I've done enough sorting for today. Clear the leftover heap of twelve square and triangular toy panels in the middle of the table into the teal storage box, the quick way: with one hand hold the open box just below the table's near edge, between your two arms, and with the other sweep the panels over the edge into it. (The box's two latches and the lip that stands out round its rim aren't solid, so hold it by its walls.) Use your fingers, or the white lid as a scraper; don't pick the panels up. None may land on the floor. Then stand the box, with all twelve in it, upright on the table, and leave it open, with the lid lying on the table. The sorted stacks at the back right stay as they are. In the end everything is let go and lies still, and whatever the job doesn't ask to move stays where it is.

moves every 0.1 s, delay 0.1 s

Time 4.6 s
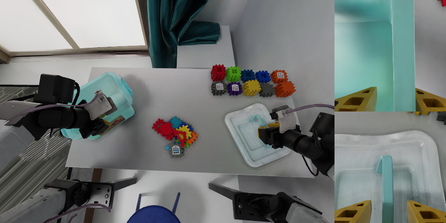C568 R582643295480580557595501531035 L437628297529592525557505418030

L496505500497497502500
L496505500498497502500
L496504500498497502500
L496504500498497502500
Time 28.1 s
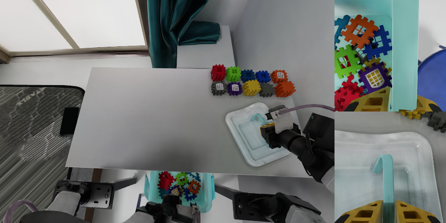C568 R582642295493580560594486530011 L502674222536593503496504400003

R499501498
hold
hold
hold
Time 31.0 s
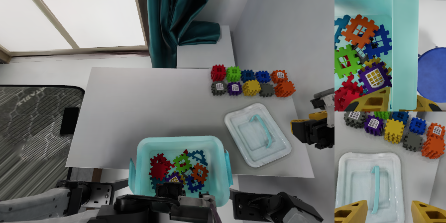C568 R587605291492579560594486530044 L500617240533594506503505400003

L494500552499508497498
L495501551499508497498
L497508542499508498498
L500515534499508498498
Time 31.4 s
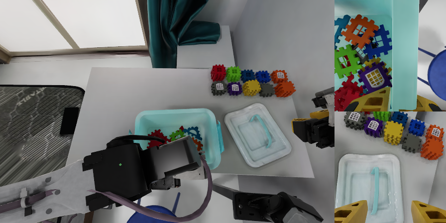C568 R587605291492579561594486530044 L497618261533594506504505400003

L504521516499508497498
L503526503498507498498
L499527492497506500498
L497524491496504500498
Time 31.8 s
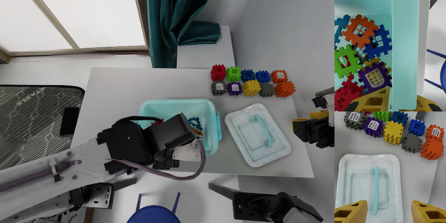C568 R587605291492579561594486530044 L498624269535593506499507400003

L499516493497503499498
L500511494498502499498
L500508494
L499506494
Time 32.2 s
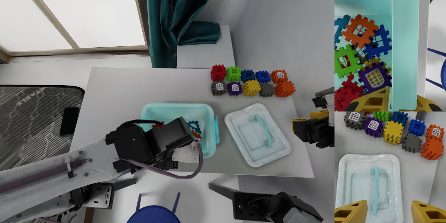C568 R587605291492579561594486530044 L498629269535594505497506400003

L499505494
L499505494
L499505494
L499505494
L498504494
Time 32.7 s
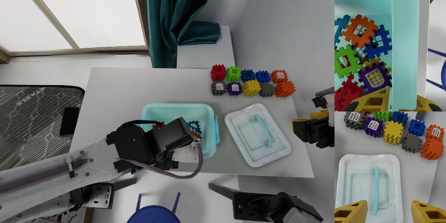C568 R587605291492579561594486530044 L498629269536593505497506400003

L497504494
L497504495
L497504495
L497504496
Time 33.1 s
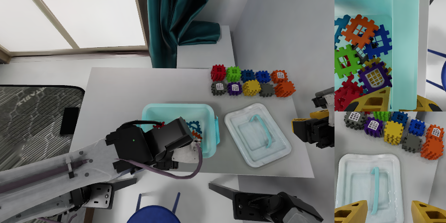C568 R587605291492579561594486530044 L498629268536593505497506400003

L498504496
L498504497
L498504497
L498503497
L498503497
L498503497
L498503497
L498503497
L498503497
L498503497
L498503497
L498503497498500501540
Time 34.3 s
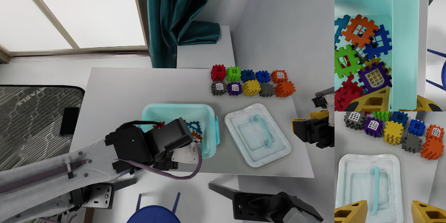C568 R587605291492579561594486530044 L498629268537593505497506400003

L498503497498500501540
L501500500499499500532
L505495504501499498509
L504495505
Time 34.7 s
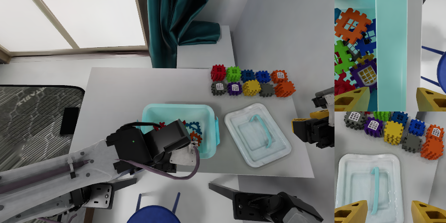C568 R587605291492579561594486530044 L497632266535594501496503400047

L505495505
L505495504
L505495504
L503489504
L500485503
L492472502
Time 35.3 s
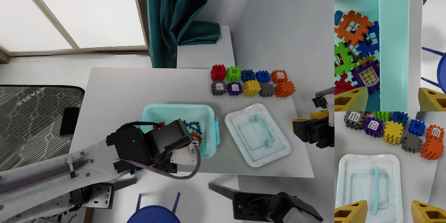C568 R587605291492579561594486530044 L497631266535594501496503400049

L485459501
L478445505503500496500
L472440508504500494500
L459452510504501495500
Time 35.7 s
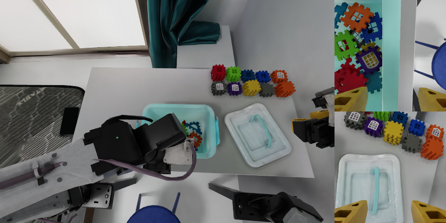C568 R587605291492579561594486530044 L490620266532595500498501400049

L451463510503503496500
L445472510502504497500
L444476509502505497500
L449479507502507496500
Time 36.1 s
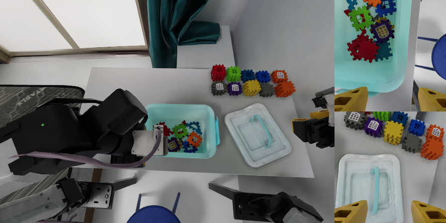C568 R587605291492579561594486530044 L473608270533594502503502400049

L454482505503508496500
L469485502503509496500
L480487501504509496500
L492490499503508496500
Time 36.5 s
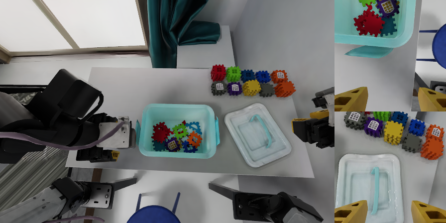C568 R587605291492579561594486530044 L457604273534594502502501400049

L497493498503506497500
L500494497502505497500
L500494497502503498500
L500494497501502498500
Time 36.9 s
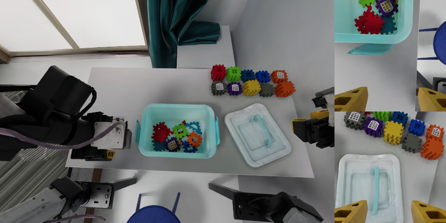C568 R587605291492579561594486530044 L456603273535594502498503400049

L499494497
L500496498
L500498499
hold
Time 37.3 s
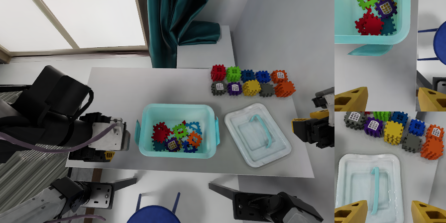C568 R587605291492579561594486530044 L456602273536593502497503400049

hold
hold
hold
hold
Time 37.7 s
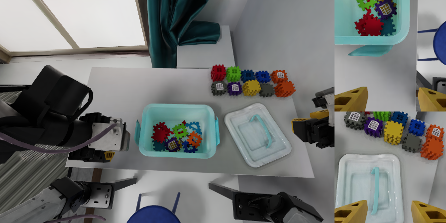C568 R587605291492579561594486530044 L456602272536593502496503400049

hold
hold
hold
hold
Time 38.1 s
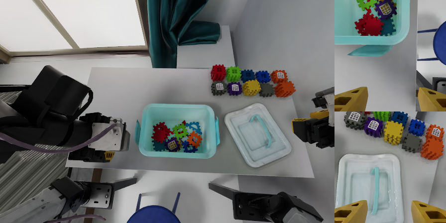C568 R587605291492579561594486530044 L456602272536593502496503400049

hold
hold
hold
hold
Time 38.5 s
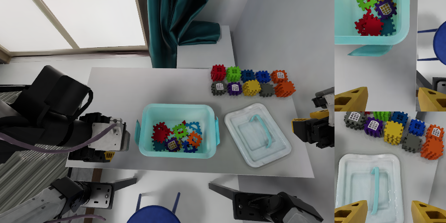C568 R587605291492579561594486530044 L456602272536593502496503400049

done
